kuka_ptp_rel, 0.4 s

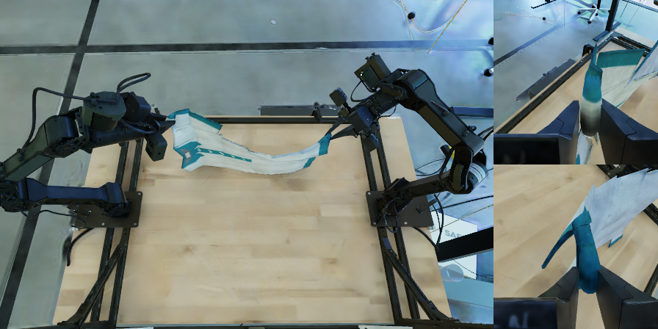R joints -51 77 85 -78 -46 -93, 130 -207 312, -26 71 -65, 70 60 38, 11. L joints 23 52 77 -55 -11 -10, 124 230 382, 49 -72 -49, -80 -59 7, 12. Camera -298 38 1049, 41 -1 -91, -1 -100 1

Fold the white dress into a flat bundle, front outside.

R: PTP_REL {A1 5.13, A2 -2.76, A3 -2.70, A4 1.16, A5 2.87, A6 1.95}
R: GRIP(0.0)
L: PTP_REL {A1 -7.99, A2 -0.73, A3 -0.36, A4 -3.03, A5 -4.72, A6 -7.03}
L: GRIP(0.0)
